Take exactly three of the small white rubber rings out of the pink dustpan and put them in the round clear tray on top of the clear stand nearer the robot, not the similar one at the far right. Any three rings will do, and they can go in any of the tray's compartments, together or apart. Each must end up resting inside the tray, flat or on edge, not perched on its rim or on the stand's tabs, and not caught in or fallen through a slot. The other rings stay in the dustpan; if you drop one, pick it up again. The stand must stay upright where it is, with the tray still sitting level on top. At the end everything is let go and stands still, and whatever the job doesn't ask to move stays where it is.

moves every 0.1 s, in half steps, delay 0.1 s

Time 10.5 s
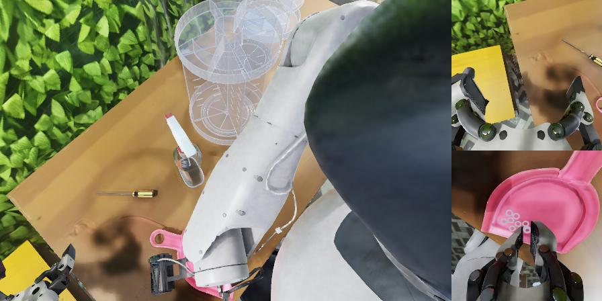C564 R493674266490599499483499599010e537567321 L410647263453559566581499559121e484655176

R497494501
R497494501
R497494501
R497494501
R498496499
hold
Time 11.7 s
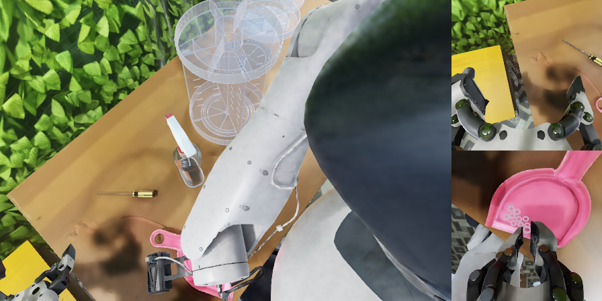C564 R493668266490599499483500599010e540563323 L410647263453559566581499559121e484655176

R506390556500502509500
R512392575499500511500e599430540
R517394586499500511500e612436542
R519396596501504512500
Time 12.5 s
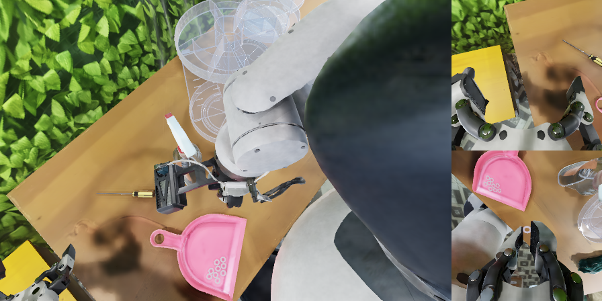C564 R501627294480598497483500598010e577546338 L410647263453559566581499559121e484655176

R521400593498504512500e597500523
R518398594498504512500e587504515
R519400599498504512500
R519406599498504512500
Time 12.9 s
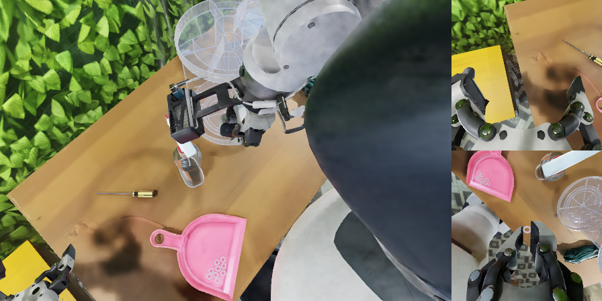C564 R505608312474596496483500598010e595546343 L410647263453559566581499559121e484655176

R525424609497504510500
R528440617497502510500e555518511
R530464625498504508500e551520511
R533480629499506506500
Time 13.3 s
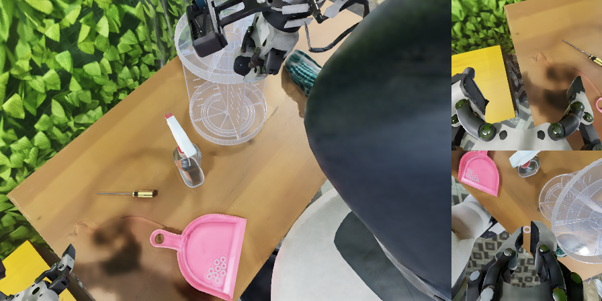C564 R511594334468595495482500598010e606551347 L410647263453559566581499559121e484655176

R531494619
R528500608
R522504587e511502497
R518504571e506492489
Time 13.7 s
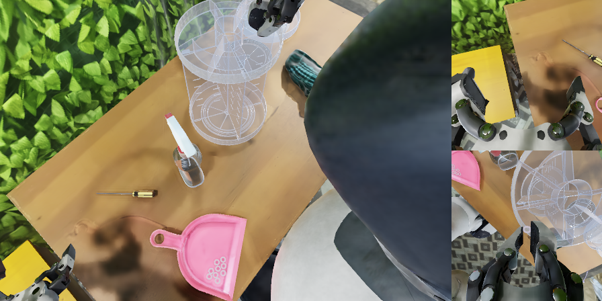C564 R516592356466594494483500599010e612555350 L410647263453559566581499559121e484655176

R513500548
R508500532
R503502515e498488487
R501504507e498488487
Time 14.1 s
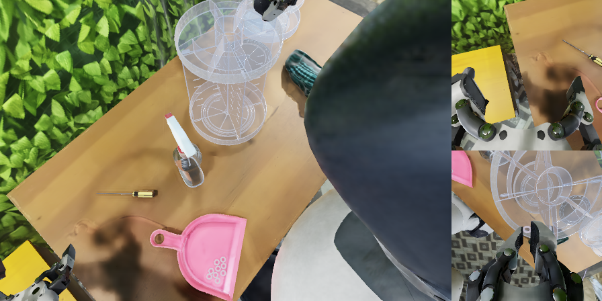C564 R519592364465594494484500599010e613555349 L410647263453559566581499559121e484655176

hold
hold
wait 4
R499516502
R500532500
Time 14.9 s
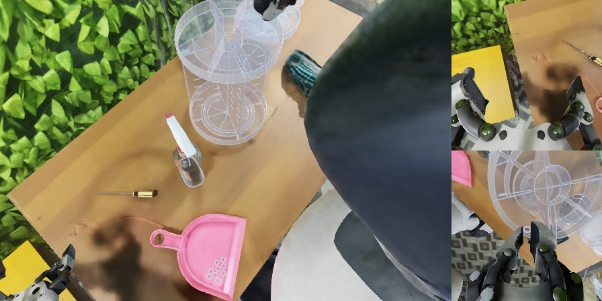C564 R519593365466594495484500599010e613554348 L410647263453559566581499559121e484655176

R504558500
R504572500e514500494
R504568500e513494489
R507556499
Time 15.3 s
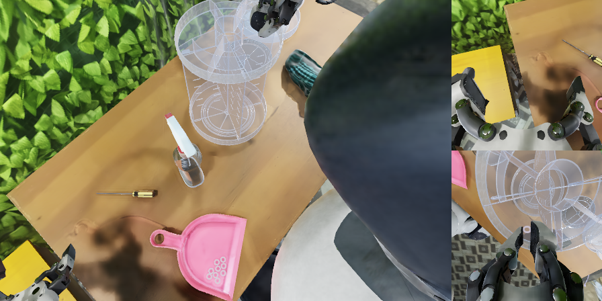C564 R518604365465593495485500599010e615555348 L410647263453559566581499559121e484655176

R504536500
R503524499
R500510500500500500508e499494493
R503506499498498499508e498492492
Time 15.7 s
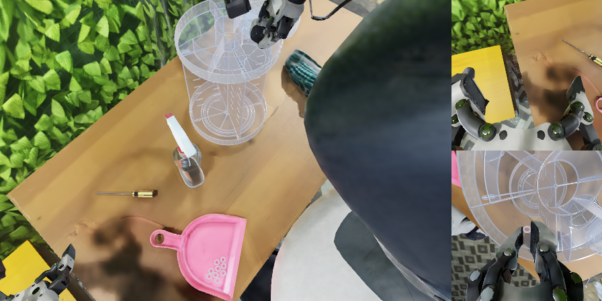C564 R519610365465594495485500599010e616555348 L410647263453559566581499559121e484655176

R503502499501498498505
hold
hold
hold
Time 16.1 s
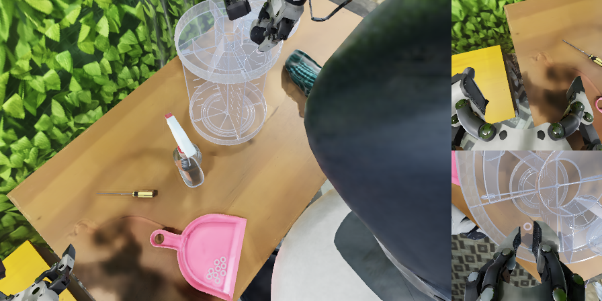C564 R519610365466594495484500599017e616553347 L410647263453559566581499559121e484655176

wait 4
R500482500
R500466500
R494442490
R493428480
R484436450501496503529e485460456
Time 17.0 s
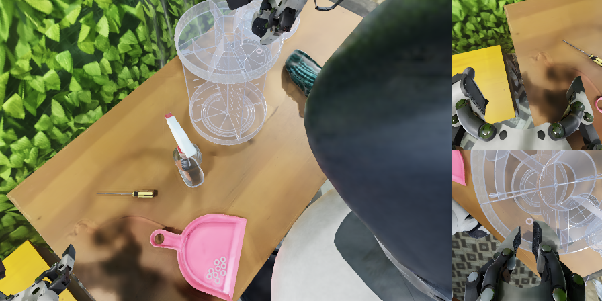C564 R519603363467594494484501599017e614551345 L410647263453559566581499559121e484655176

R477450424502492501529e485456447
R476476396506478497519
R472492378506466497500
R471516369507454495500
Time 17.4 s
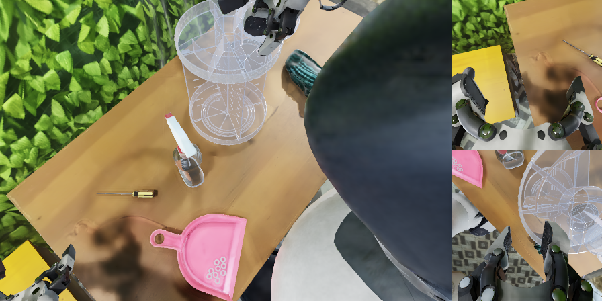C564 R515595347467594492474499597045e611545337 L410647263453559566581499559121e484655176

R471532373509450496500
R474560379508444493500
R476576387508440493500
R479592396507438490500
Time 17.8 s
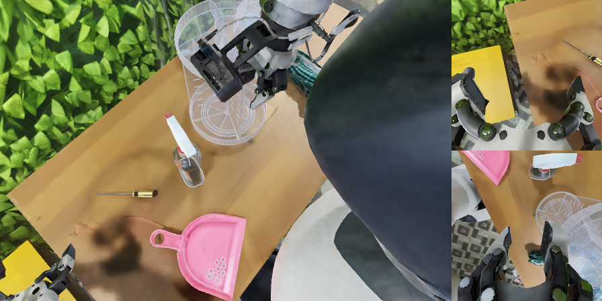C564 R509602323473595487441494581045e604541334 L410647263453559566581499559121e484655176

R481596401509436491500
R482600402509436491500
R485600401507434490500
R485602401507436490500e383530519
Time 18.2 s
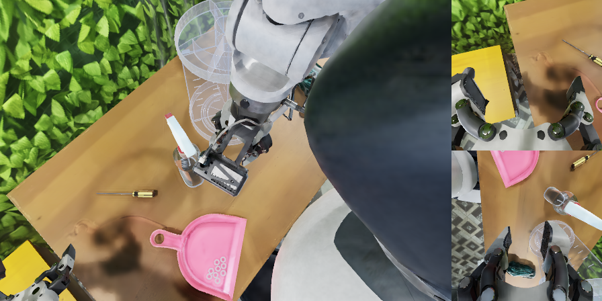C564 R504621304483597485412492546045e588541334 L410647263453559566581499559121e484655176

R483600400507438490500e373544516
R484600394506440489500
R483600396505444491500
R484600398505450491500
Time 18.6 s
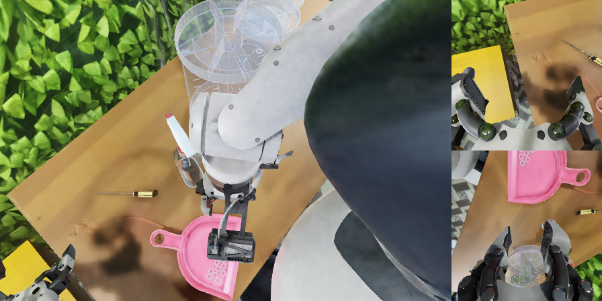C564 R500640286494599487400495505045e565548334 L410647263453559566581499559121e484655176

R485600401504456493500
R488598416501468494500
R493596433501480494500
R497582460500490496500
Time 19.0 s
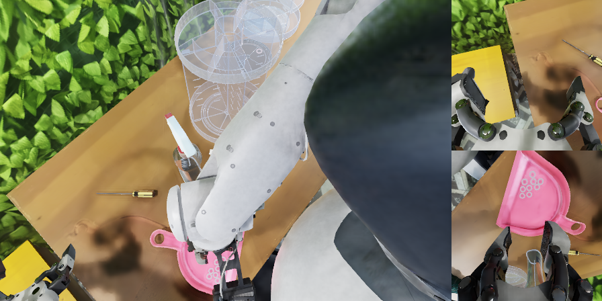C564 R496659269501599490402498478045e546559327 L410647263453559566581499559121e484655176

R501572480e459554501
R503550495e475542512
R505534496
R502516496
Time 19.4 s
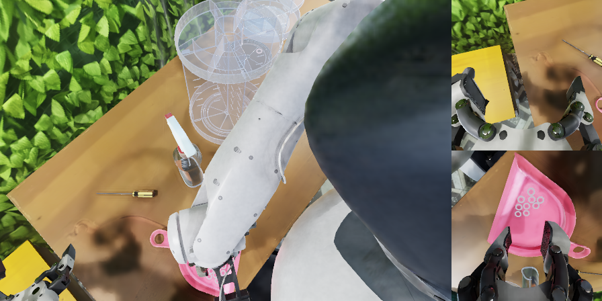C564 R496671266502599490403500475045e538568325 L410647263453559566581499559121e484655176

R501506498
hold
hold
R498508499500500500471
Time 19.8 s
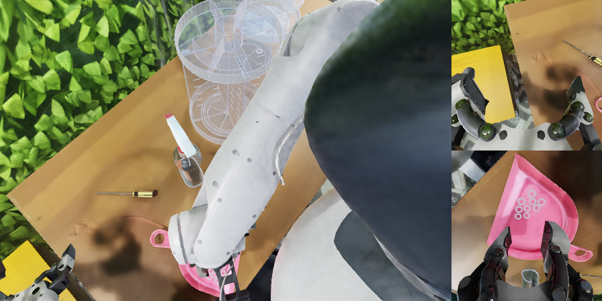C564 R496672266502599490403500475045e537569325 L410647263453559566581499559121e484655176

R498516499500500500471
R500530500498500499481
R500538500
R503536499
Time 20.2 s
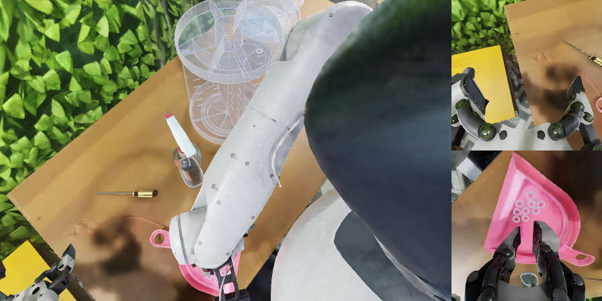C564 R496676266502599490403499475017e536571326 L410647263453559566581499559121e484655176

R502530496e486536513
R501520498e490534515
R500512496
R499506497
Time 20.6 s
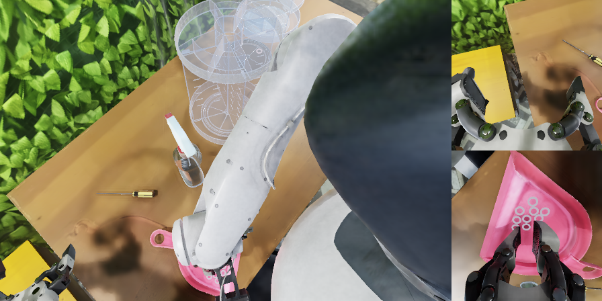C564 R496681266503599490403500475017e534577327 L410647263453559566581499559121e484655176

R498508499
R500506500
Re498512508
Re498512508
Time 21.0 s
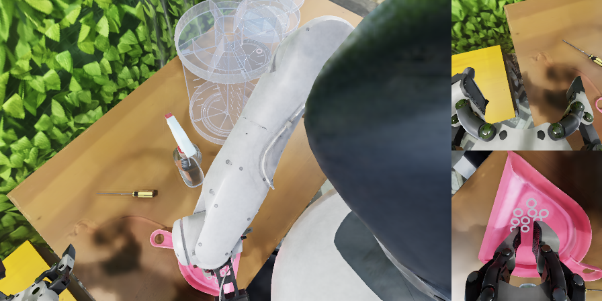C564 R496682265502599489403500475017e533578327 L410647263453559566581499559121e484655176

hold
hold
hold
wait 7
R500504500500502500491
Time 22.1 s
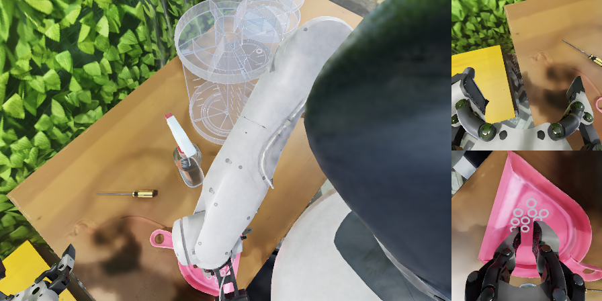C564 R496682265502599489403500475017e533579328 L410647263453559566581499559121e484655176

R500504500500502500491
R502504501500500500494
R504502502
R504502502
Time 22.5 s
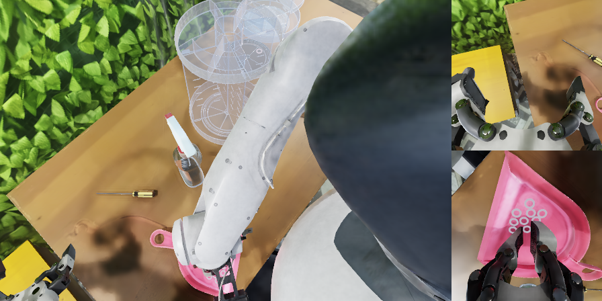C564 R496682265502599489403499475010e533579328 L410647263453559566581499559121e484655176

R504502502
R504496502
R504490502
R502472501
R497452501
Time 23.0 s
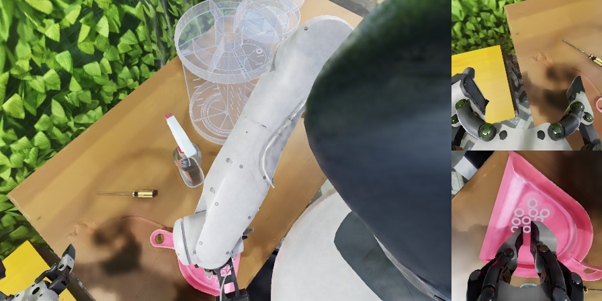C564 R497681266503599489403500475010e534578328 L410647263453559566581499559121e484655176

R496448500
R496454500
R496474500
R496488500
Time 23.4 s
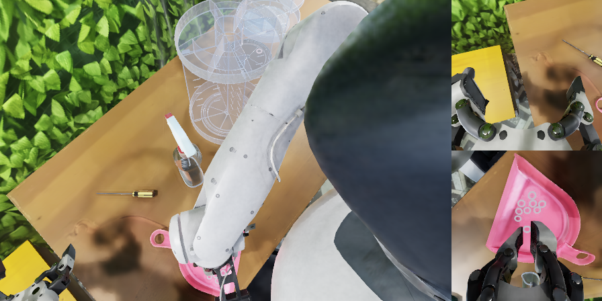C564 R497673266503599489403500475010e536574329 L410647263453559566581499559121e484655176

R497496501
R497496501
R498496499
R498496499
R498496499
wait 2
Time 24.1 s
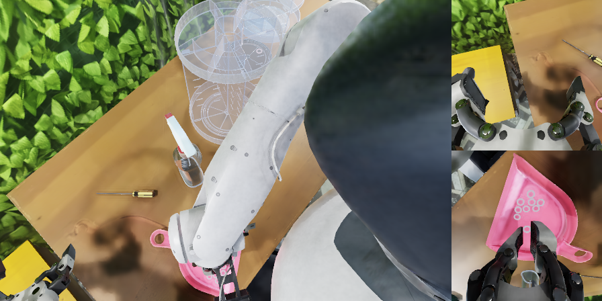C564 R496673266502599489403499475010e537572329 L410647263453559566581499559121e484655176

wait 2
R500484500
R500468500
R501432514499508502500
R505408530499514502500
R505394557497526505500
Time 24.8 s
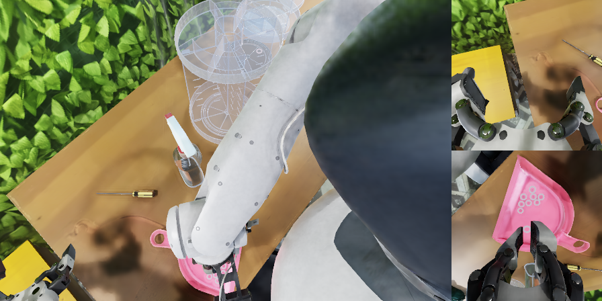C564 R497663267503599488402500479010e541567330 L410647263453559566581499559121e484655176

R511396576494536506500
R513398591491546509500
R514402596491550509500e623440541
R517406600491554509500e628448532
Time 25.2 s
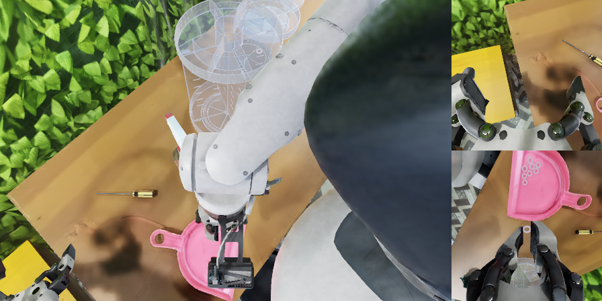C564 R500643281496598483400497505010e559556339 L410647263453559566581499559121e484655176

R515404599491558509500
R518406598491560509500
R516404597491562509500
R517404595488562509500
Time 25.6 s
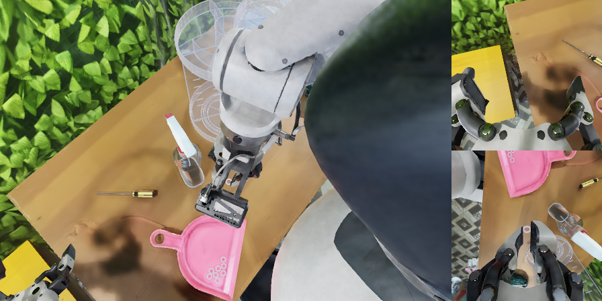C564 R504625299484597481411494545010e583549344 L410647263453559566581499559121e484655176

R517404595488560509500
R518406598488558509500
R517408600490558510500
R519422608491554509500
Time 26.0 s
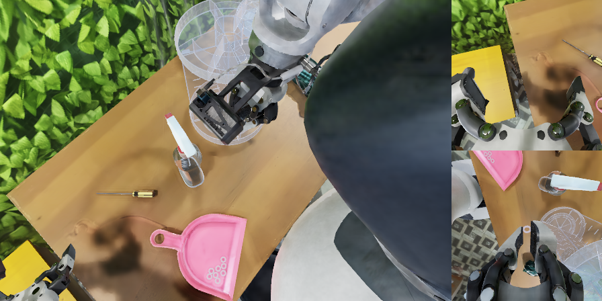C564 R507606318471594483438495578010e601550346 L410647263453559566581499559121e484655176

R523434614489550508500
R525460622490544506500
R525476627492538507500e542514502
R525502618494526503500e531512501
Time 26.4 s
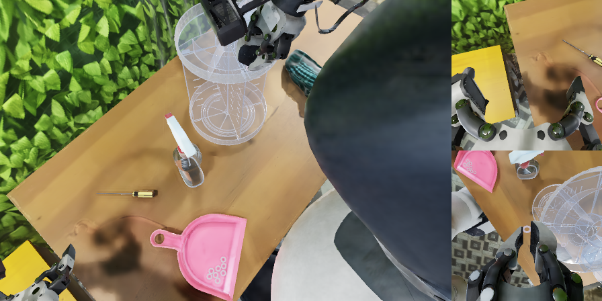C564 R512595340462592488466499594010e611553348 L410647263453559566581499559121e484655176

R525514606497514501500
R517536577500506500500
R512552554
R507564524
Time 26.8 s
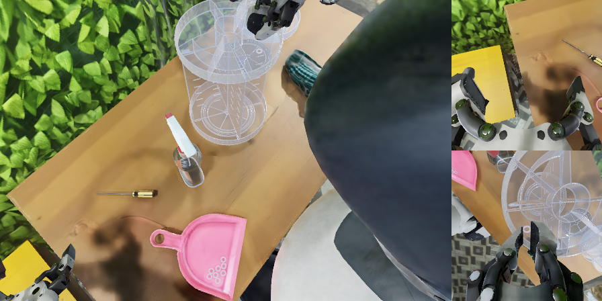C564 R516599359460591491475499597010e616556350 L410647263453559566581499559121e484655176

R504566509e509504500
R503550499e505492491
R505532503
R502514501501500498508
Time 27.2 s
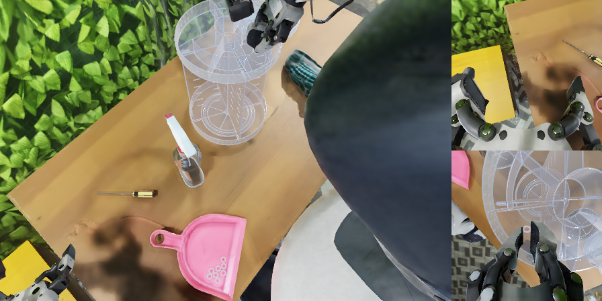C564 R516609361460591490475500597010e618558351 L410647263453559566581499559121e484655176

R500508500498500499508
R500504500500500500506
R500504500
R501504503
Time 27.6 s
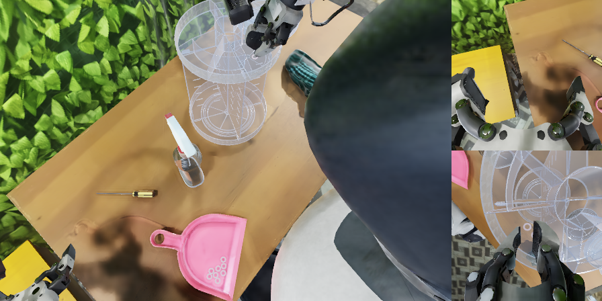C564 R516610361460591490475500597017e618558350 L410647263453559566581499559121e484655176

R501502503
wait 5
R500482500
R500464500
R495438488
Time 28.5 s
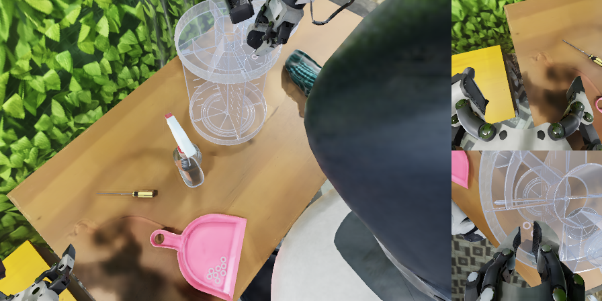C564 R517609361460591490476500597017e618557350 L410647263453559566581499559121e484655176

R493426476
R486436442503494499529e485454456
R481452413503490499529e484452450
R479482387506480497519
